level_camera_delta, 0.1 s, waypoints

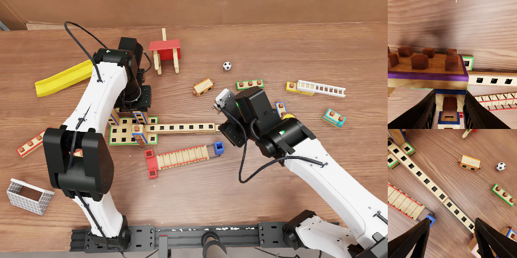R 96 702 278, -31 82 48, 69 -16 71, 53. L -174 759 336, 0 100 -2, 100 0 3, 31. Camera 872, -1 94 34, 100 1 0

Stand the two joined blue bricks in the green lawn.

R500500500499500500501 L511529482491500493469
